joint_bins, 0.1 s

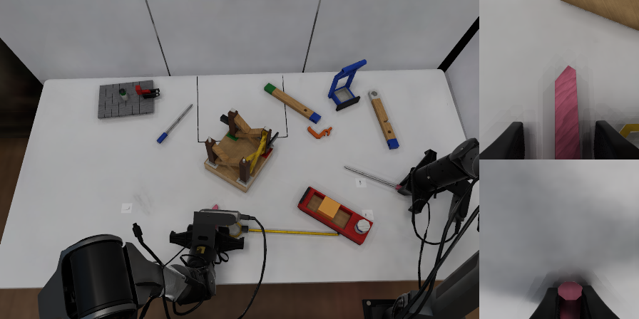R joints -26 111 -55 21 38 74, 303 -402 14, 10 19 -98, -89 45 0, 13. L joints -71 111 -30 -80 -44 21, 228 82 26, 71 -7 -70, -12 -99 -2, 42. Camera 1 4 861, 43 1 -90, -3 -100 -2

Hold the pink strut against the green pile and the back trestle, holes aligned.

128 128 128 128 128 128 0 128 128 128 128 128 128 110
